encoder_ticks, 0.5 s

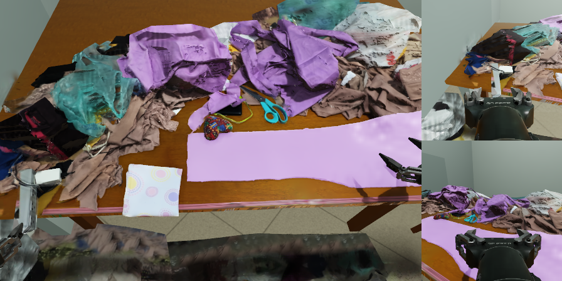R joints -104 59 72 133 42 -32 -21, 427 -354 126, 95 22 -23, 23 -97 2, 102. L joints 136 -31 -104 -105 -71 40 15, 439 609 103, 82 3 -57, 3 -100 0, 76. Camera 158 198 709, 55 -13 -82, -23 -97 0
865,2716,2862,3566,2522,1683,1804,102,3591,1696,870,858,1241,2508,2214,76

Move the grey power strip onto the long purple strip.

865,2716,2862,3566,2522,1683,1804,102,3608,1765,941,907,1195,2428,2160,60
